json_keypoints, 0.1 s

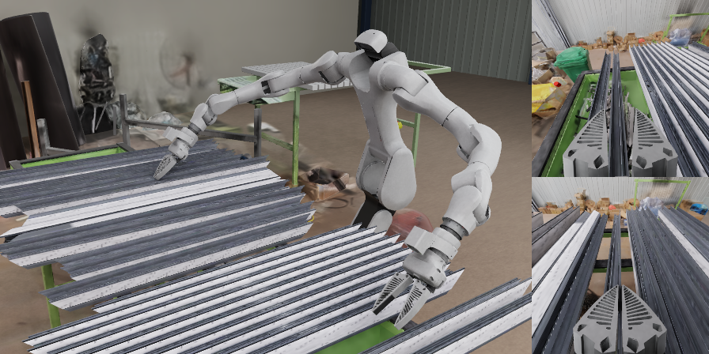R 701 -499 172, 69 14 -71, 21 -98 1, 4. L 385 785 226, 74 18 -65, 18 -98 -6, 63. Camera 1019 1682 955, -33 -88 -34, -94 35 0
{"right": {"points": [618.9, -516.0, 257.8, 698.6, -487.0, 172.0, 703.7, -510.8, 172.1]}, "left": {"points": [296.0, 763.4, 304.3, 392.5, 744.0, 224.1, 377.3, 825.1, 228.9]}}

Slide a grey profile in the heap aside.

{"right": {"points": [620.8, -515.5, 261.4, 701.6, -488.4, 176.4, 705.8, -508.0, 176.4]}, "left": {"points": [296.0, 763.4, 304.3, 392.3, 743.8, 223.9, 377.1, 825.3, 228.7]}}
